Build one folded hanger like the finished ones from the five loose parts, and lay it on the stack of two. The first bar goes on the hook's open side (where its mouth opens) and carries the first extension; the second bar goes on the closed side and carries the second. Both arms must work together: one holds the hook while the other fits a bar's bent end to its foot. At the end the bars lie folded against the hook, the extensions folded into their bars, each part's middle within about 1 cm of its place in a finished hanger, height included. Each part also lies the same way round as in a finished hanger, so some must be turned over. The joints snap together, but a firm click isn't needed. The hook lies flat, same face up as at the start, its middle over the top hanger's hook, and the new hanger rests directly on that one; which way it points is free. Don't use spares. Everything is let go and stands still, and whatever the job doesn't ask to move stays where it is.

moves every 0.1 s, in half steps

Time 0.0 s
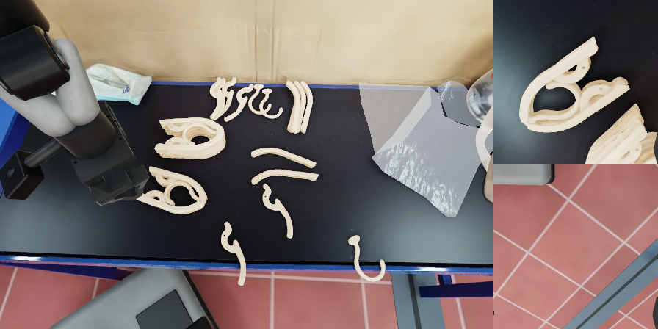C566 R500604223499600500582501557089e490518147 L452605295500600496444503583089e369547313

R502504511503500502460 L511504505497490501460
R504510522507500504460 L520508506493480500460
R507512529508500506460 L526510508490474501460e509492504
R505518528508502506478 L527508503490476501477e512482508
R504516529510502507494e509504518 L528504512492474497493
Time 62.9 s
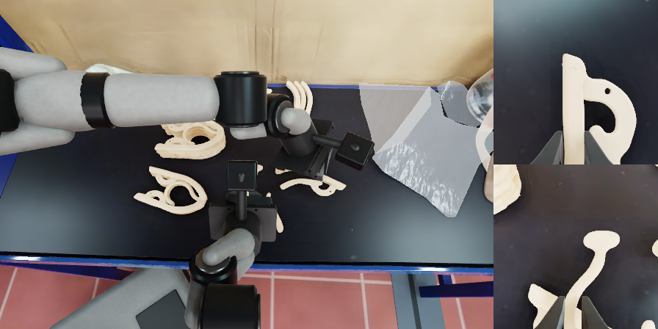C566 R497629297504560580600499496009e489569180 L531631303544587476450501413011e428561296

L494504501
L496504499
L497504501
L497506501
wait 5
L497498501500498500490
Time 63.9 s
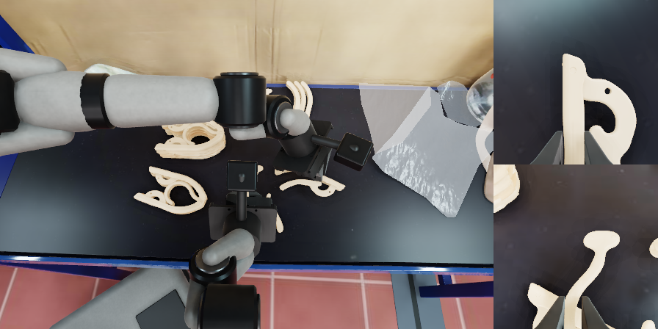C566 R497629297504561579600499496009e489569180 L531631303544587476451501413011e428561296

L493498503502496501490
L489498505503496499490
L491496506503496499490
L491500506
L492500504503496502490
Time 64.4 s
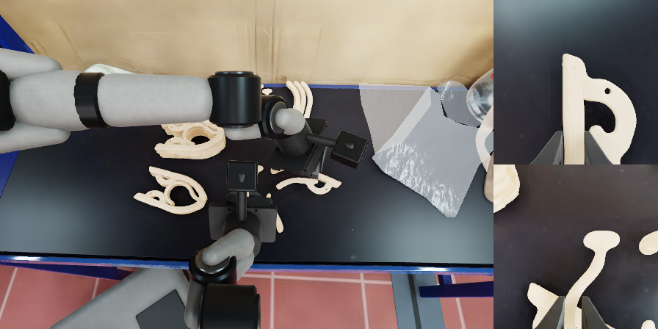C566 R497630297504561579600499495009e489569180 L529631304544587480454502411011e426562297

L491498503
L492496502503496499490
L491498506
L491500506503496499490
L491500503
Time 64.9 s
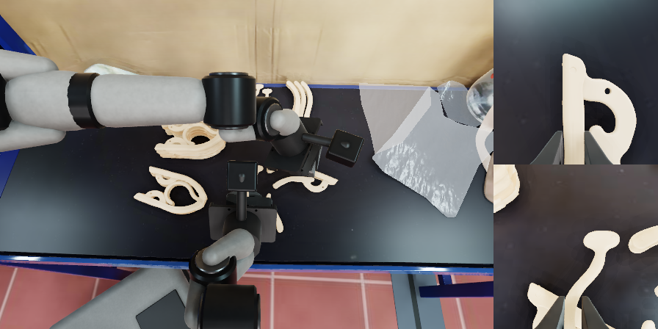C566 R497630297504561579600499495009e489569180 L527630304545587483457504410011e424563298

L490500501
L492500502
L491500503
L490500501
L490500501
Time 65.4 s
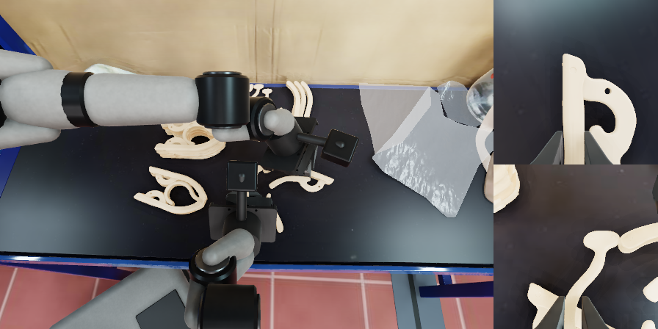C566 R497630297504561579600499495009e489569180 L526630304546587483458505410011e422563299

L494502501
L497502501
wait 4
L494502501
L490502501
L490502501
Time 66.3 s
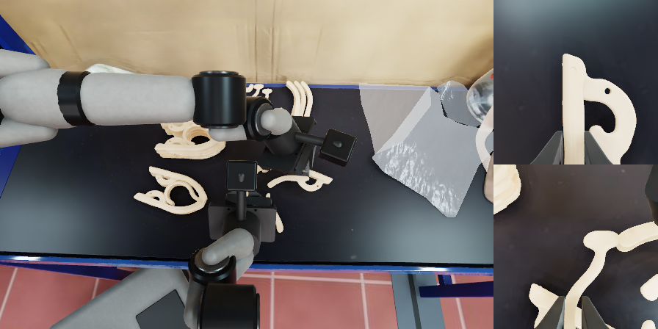C566 R497629297504561579600499496009e489569180 L525629305546587484457506410011e420563300

L488504499
L487506501
L486506500
L486508500
R506500499 L486508500
